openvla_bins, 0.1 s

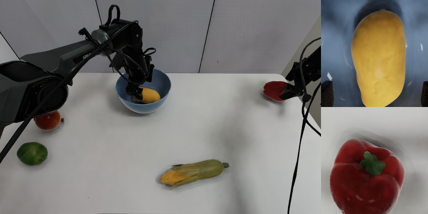R 475 -74 650, -7 49 87, -54 72 -44, 98. L -61 -69 629, 12 54 83, 34 -81 48, 77. Camera 521, 0 -65 -76

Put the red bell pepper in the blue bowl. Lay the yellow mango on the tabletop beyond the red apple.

128 131 134 128 128 128 253 128 132 134 128 128 128 195
